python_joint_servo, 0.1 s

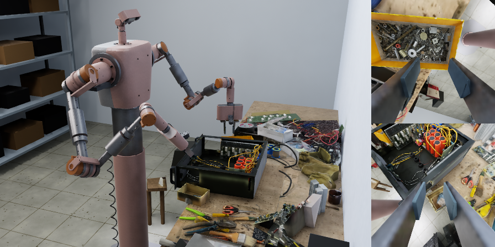R joints 123 -58 -95 -110 61 99 -18, 453 -294 211, 44 47 -77, 73 -68 0, 27. L joints -119 -81 126 -100 -27 115 22, 491 298 96, 1 -3 -100, -91 -42 0, 43. Camera 941 -1678 879, -32 88 -34, 94 34 0
right.servo_j([2.155, -1.020, -1.665, -1.919, 1.058, 1.722, -0.313])
right.gripper.move(0.027)
left.servo_j([-2.083, -1.415, 2.197, -1.739, -0.477, 2.015, 0.392])
left.gripper.move(0.043)

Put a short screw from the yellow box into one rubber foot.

right.gripper.move(0.026)
left.servo_j([-2.063, -1.403, 2.185, -1.763, -0.497, 1.989, 0.425])
left.gripper.move(0.008)
